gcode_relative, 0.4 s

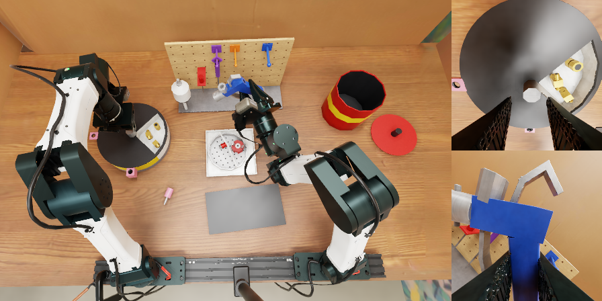R 456 -35 207, 91 37 20, 14 -71 69, 28. L 397 325 101, 0 -1 -100, 4 -100 1, 45. Camera 68 26 801, 34 0 -94, -3 -100 -1

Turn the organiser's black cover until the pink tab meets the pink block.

T1 G91 G1 X22.9 Y-40.5 Z-23.0 A8.3 B6.5 C-6.0 S0.0
T2 G91 G1 X0.0 Y2.0 Z0.2 A0.0 B-0.3 C0.3 S45.7
